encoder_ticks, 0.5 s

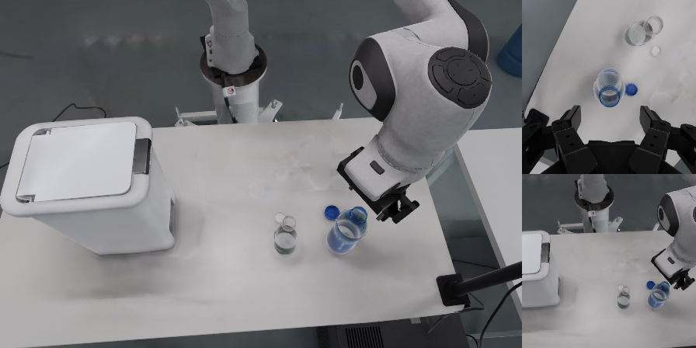R joints 16 35 -17 -70 10 103 30, 723 61 292, -1 0 -100, -96 -27 1, 68. Camera 898 -223 881, -44 16 -88, 33 94 1
2232,2448,1859,1253,2160,3225,2384,68

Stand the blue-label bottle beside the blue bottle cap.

done
